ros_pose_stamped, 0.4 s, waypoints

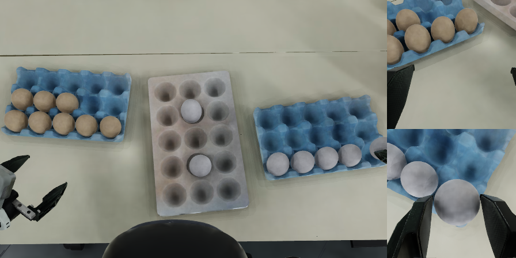R 274 -350 80, 46 37 -81, 60 -80 -2, 39. L 213 254 101, 73 -48 -47, -54 -84 1, 81. Camera 65 -3 725, 35 0 -94, 1 -100 0
right_pose: {position: {x: 0.2743, y: -0.3505, z: 0.0801}, orientation: {x: -0.904, y: -0.298, z: -0.289, w: 0.107}}
right_gripper: {position: 0.0390}
left_pose: {position: {x: 0.2131, y: 0.2539, z: 0.1013}, orientation: {x: 0.824, y: -0.241, z: 0.490, w: 0.151}}
left_gripper: {position: 0.0812}

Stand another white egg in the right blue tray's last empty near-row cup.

right_pose: {position: {x: 0.2750, y: -0.3463, z: 0.0505}, orientation: {x: -0.903, y: -0.299, z: -0.289, w: 0.110}}
right_gripper: {position: 0.0257}
left_pose: {position: {x: 0.2131, y: 0.2541, z: 0.1012}, orientation: {x: 0.824, y: -0.241, z: 0.490, w: 0.151}}
left_gripper: {position: 0.0817}
